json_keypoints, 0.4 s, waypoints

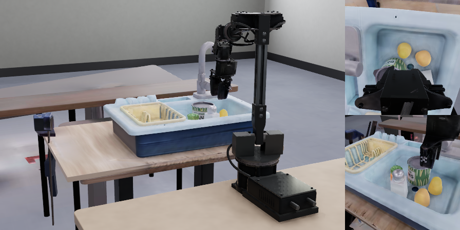R 315 -80 123, 12 1 -99, -99 -6 -12, 26. Camera -860 599 450, 87 -40 -28, -42 -91 0
{"arm": {"points": [301.3, -82.1, 242.5, 338.1, -79.2, 125.9, 292.3, -81.7, 120.6]}}

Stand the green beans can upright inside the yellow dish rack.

{"arm": {"points": [310.9, -58.8, 247.7, 333.9, -54.9, 128.2, 292.7, -60.2, 127.3]}}
